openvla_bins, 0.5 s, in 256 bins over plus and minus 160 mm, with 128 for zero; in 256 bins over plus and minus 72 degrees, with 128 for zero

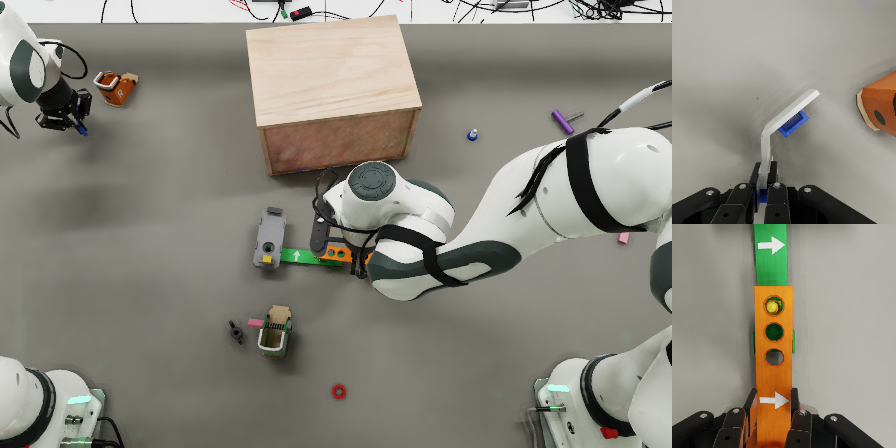R 49 68 1037, -1 38 93, 14 -92 37, 30. L -614 -232 1159, -1 40 92, 74 -61 27, 9. Camera 1028, 2 -40 -92

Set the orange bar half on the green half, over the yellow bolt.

128 129 128 128 128 128 1 155 162 123 129 116 100 0
